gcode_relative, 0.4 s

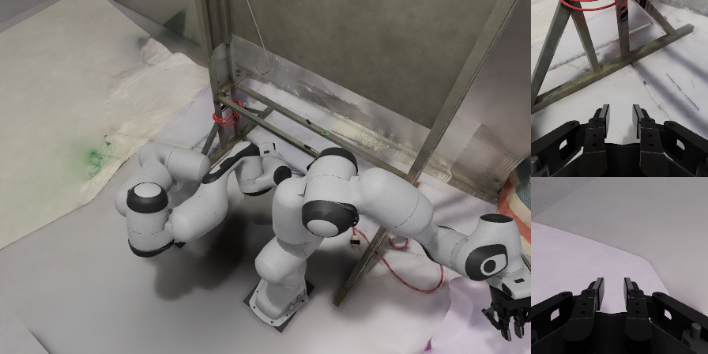R 172 -844 333, -32 -60 -73, -76 63 -18, 24. L 289 142 162, 36 69 -63, 85 -52 -10, 27. Camera -428 -495 1383, 45 36 -82, 63 -78 0

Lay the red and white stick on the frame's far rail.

T1 G91 G1 X-0.2 Y-0.1 Z0.3
T2 G91 G1 X43.5 Y13.5 Z-31.4 A2.9 B-3.4 C1.4 S27.0
